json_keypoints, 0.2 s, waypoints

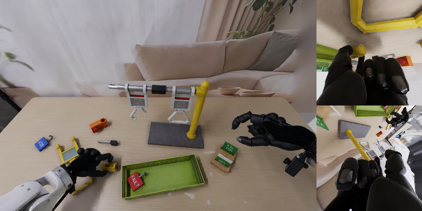R 395 -232 270, -1 97 -26, -100 -1 0, 25, tips -12 -133 200, 8 -165 202, -4 -123 119, -5 -129 104, 21 -117 96. L 400 204 20, -3 -64 -76, 100 -8 3, 27, tips -17 138 204, 4 168 192, -4 127 108, 4 136 94, 15 128 80. Camera 162 -9 622, 70 1 -72, 0 -100 -1
{"right": {"points": [396.2, -347.6, 301.1, 417.5, -231.6, 269.9, 372.5, -232.1, 269.7], "thumb": [-11.8, -133.4, 200.5], "index": [7.9, -165.1, 201.9], "middle": [-3.7, -123.1, 119.4], "ring": [-4.7, -128.8, 103.8], "little": [20.6, -117.4, 96.4]}, "left": {"points": [403.3, 280.8, 111.9, 423.4, 201.6, 20.9, 376.6, 205.4, 19.4], "thumb": [-16.7, 138.4, 203.6], "index": [4.2, 168.1, 192.3], "middle": [-4.0, 127.4, 107.6], "ring": [4.4, 136.0, 94.0], "little": [14.8, 127.9, 80.1]}}

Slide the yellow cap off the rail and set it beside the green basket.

{"right": {"points": [396.2, -347.6, 301.1, 416.9, -231.5, 269.8, 373.1, -232.0, 269.7], "thumb": [-11.9, -133.1, 200.6], "index": [7.8, -165.4, 202.0]}, "left": {"points": [403.0, 281.2, 112.9, 433.1, 200.8, 22.8, 367.3, 206.1, 20.3], "thumb": [-23.5, 132.7, 204.9], "index": [-0.9, 176.3, 196.7]}}
